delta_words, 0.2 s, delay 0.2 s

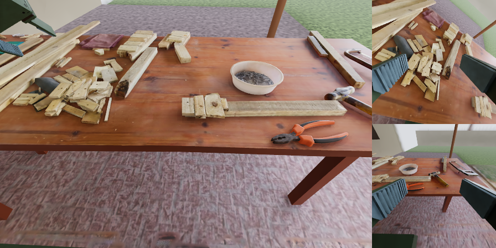R 476 143 102, 2 34 94, 100 0 -2, 86. L -348 151 415, 2 63 77, 88 -38 28, 86. Base. Head 2 45. Camera 351, 0 71 70, 100 0 0

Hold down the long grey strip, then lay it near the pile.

R right 0 tipaway 0 L right 0 B519497500
